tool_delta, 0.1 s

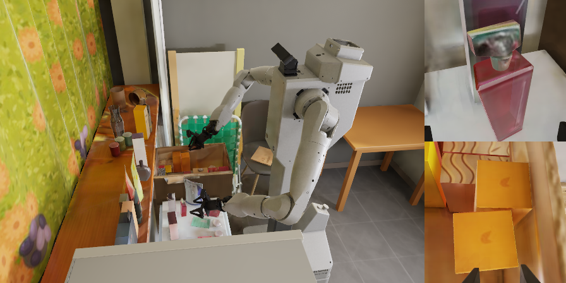R -139 1166 1635, -69 72 6, -9 -17 98, 25. L -104 1283 1234, -93 31 19, 20 -1 98, 78. Base. Head 0 41. Camera 1373, 0 56 83, 100 0 0

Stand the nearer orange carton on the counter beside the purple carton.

R500503514499500501494 L500500500500500500501 B500500500
